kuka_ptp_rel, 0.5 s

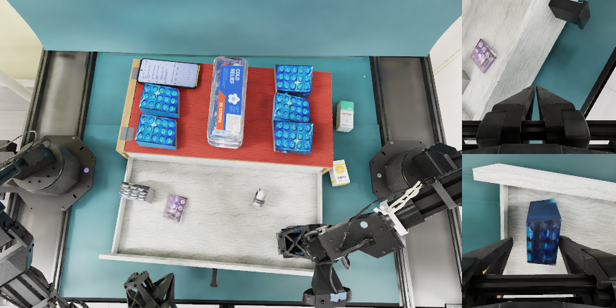R joints 29 6 28 0 57 -66, -163 -174 73, 1 -1 -100, -8 100 -1, 57. L joints -57 33 3 39 79 -93, -255 143 48, 60 -34 -73, -78 -45 -43, 0. Camera -163 5 806, 28 0 -96, 2 -100 1

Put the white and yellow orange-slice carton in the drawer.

R: PTP_REL {A1 3.33, A2 -9.83, A3 3.33, A4 -9.99, A5 11.33, A6 6.00}
R: GRIP(61.9)
